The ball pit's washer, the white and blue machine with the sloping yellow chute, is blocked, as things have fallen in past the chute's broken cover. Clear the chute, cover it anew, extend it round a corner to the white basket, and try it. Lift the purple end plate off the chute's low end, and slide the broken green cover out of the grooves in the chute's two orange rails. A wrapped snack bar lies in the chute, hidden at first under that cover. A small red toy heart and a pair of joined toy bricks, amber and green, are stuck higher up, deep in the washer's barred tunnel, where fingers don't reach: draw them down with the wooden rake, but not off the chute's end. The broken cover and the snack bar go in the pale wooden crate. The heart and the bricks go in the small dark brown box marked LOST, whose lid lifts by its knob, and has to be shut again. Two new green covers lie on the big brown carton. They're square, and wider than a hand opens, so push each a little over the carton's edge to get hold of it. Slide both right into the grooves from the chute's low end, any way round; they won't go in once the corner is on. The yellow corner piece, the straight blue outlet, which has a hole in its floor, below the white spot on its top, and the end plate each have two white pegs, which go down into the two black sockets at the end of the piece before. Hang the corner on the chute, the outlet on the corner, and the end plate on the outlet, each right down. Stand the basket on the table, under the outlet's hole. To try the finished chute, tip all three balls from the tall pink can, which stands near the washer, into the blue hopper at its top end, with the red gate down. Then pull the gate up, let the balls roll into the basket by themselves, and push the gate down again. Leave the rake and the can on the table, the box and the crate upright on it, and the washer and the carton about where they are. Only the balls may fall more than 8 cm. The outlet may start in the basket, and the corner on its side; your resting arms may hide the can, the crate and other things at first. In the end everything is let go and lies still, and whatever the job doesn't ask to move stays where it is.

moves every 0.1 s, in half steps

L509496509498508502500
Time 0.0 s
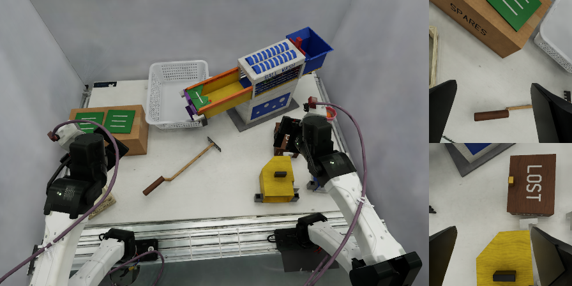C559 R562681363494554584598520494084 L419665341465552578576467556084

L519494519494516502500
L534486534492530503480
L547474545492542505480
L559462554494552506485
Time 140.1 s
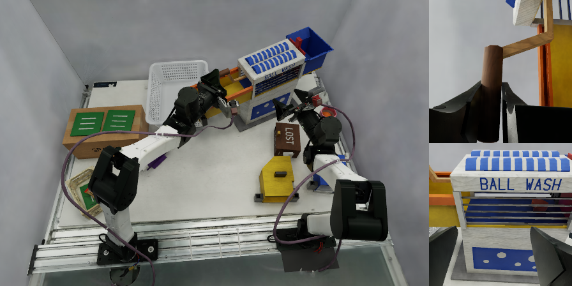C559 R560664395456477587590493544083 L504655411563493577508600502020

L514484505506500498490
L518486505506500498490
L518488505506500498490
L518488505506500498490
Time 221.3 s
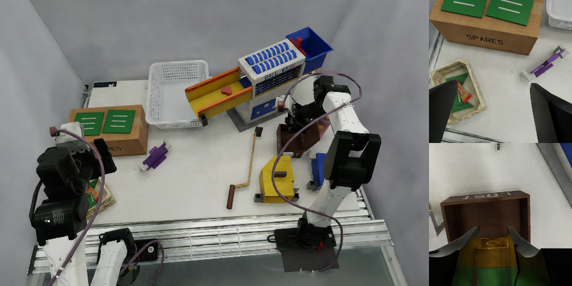C559 R572705387446582519518489598031 L413659335479543588597502523082

R484494533515494513490 L506494502
R484492531513494513490 L506494502
R484492529513494513490 L506494502
R484492529513496513490 L508494503
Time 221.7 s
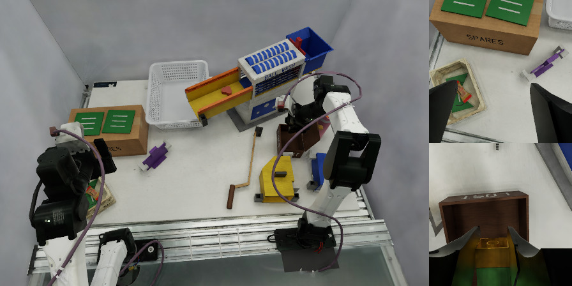C559 R572705387446582520518488598031 L413659335479543588597502523082

R484494529513496515490 L506494502
R484494529513496515490 L504496500
R484494529513496515490 L504498500
R482492529513496515490 L504498502
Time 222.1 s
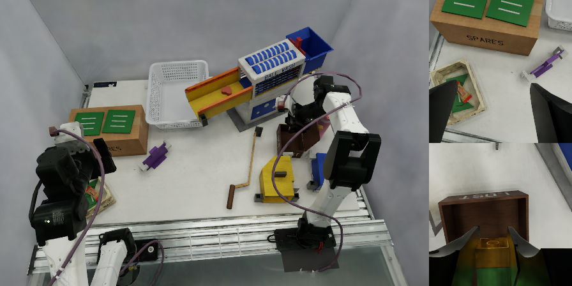C559 R572705387446581520518488598031 L413659335479543588597502523082

R482492529513496515490 L504498502
R484494525511496513490 L504498500
R485496521509496511490 L504498502
R485496519507496510490 L504498502
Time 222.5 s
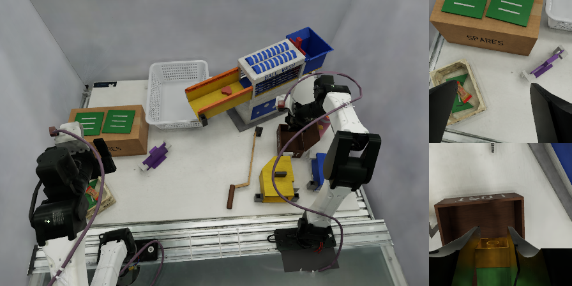C559 R571705388445581522518486597031 L413659335479543588597501523082

R485496519507496510490 L504498502
R485496519507496510490 L504498502
R485496519507496510490 L504498502
R487496519507496510490 L504498500
R487496519507496510490 L504498500
R485496519507496510490
R485496519507496510490
R485496519507496510490
R485496519507496510490
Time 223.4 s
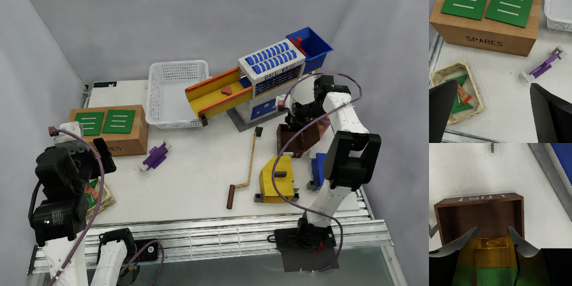C559 R571705388445580522518486597031 L414658335480542588598501522082

R485496519507496510490
R487496517507496510490
R491500513505496508490
R495502510
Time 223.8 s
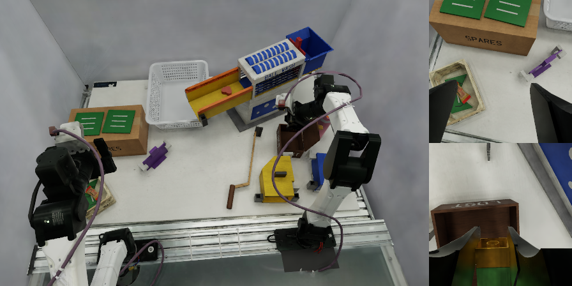C559 R570704390441578523517483597031 L414659335480543588598501522082

R497502508
R500504506
R502504506
R502504506
R502504504
R502504504
R502504504
R502502504
R502504504
R502504504
R502502504
R502502504
R502502504
R502502504
R502502504
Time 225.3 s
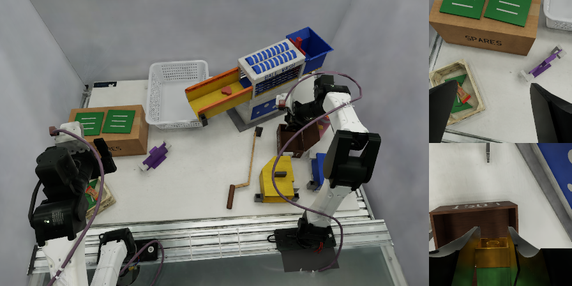C559 R570705390440577523516484597031 L414659335480543588598501522082

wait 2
R500496504
R500494504
R500494504
R500494504
R500496502
hold
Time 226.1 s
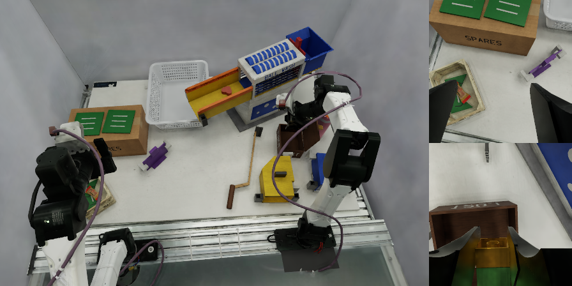C559 R570705391440577523516484597031 L414659335480543588598501522082

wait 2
R496512500
R492528499500498500490
R492544499
R490562493
R491572489
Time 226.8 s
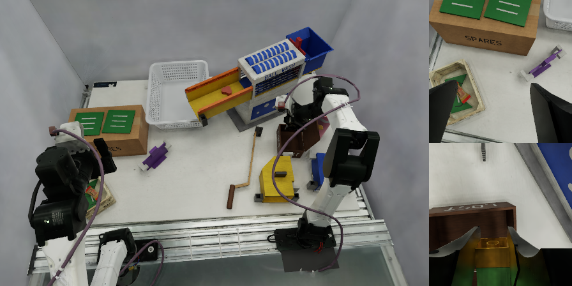C559 R570709391440577524516482597031 L414659335480543588598501522082

R491570491
R490552495
R492544496
R492538496
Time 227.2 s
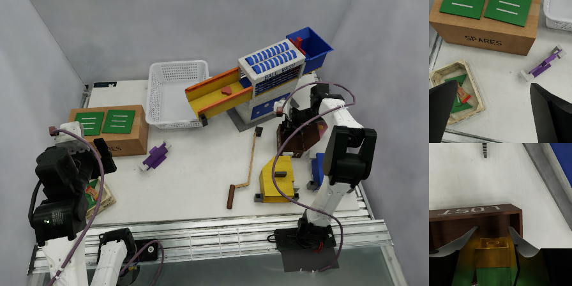C559 R570715392440576524516482597031 L414659335480543588598501522082

R491540489
R491540487
R491534487
R491532487
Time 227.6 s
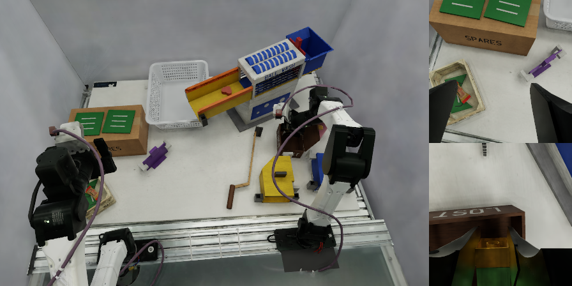C559 R570718392440576525516481597031 L414659335480543588598501522082

R491532487
R489536485
R489534483494498500490
R489528483494498500490
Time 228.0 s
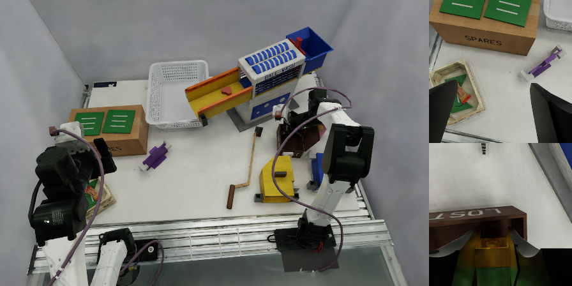C559 R570721392440576525516481597031 L414659335480543588598501522082

R491522483
R491520485
R491520483494498500490
R489520483494498500490
R491520483494498500490
R491520481494498500490
R491520481494498500490
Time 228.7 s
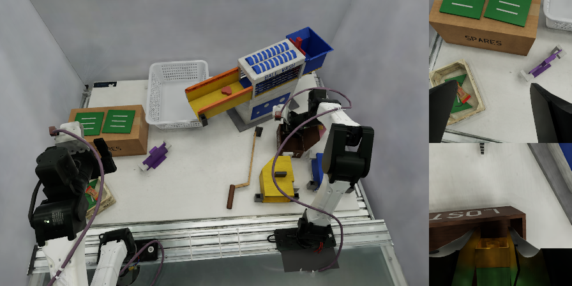C559 R570721393440576525516481597031 L414659335480543588598501522082

R489520481492498499490
R489518481494498500490
R491518481494498500490
R491518481494498500490
R491518481494498500490
R489518481494498500490
R491518481494498500490
R489518481492498499490
R491516481494498500490
R489516481494498500490
R491516481494498500490
R491516481494498500490
R491516481494498500490
R491516481494498500490
R489516481494498500490
R489516481492498499490
R491514483494498500490
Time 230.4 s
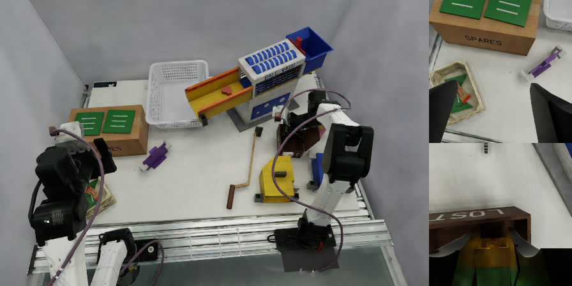C559 R570722392440576525516481597031 L414659335480543588598501522082

R495510488
R495510488
R495510488496498500515
R495510488496498500515
